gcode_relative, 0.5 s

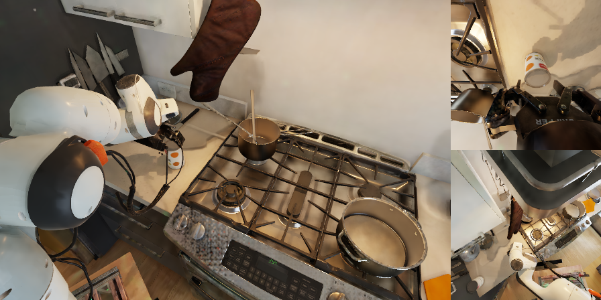R 444 462 131, 30 15 -94, -46 89 -1, 85. Camera 214 -251 788, 40 59 -70, 82 -57 -1

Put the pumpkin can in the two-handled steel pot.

G91 G1 X0.3 Y0.5 Z-12.8 A0.0 B0.0 C0.0 S84.6
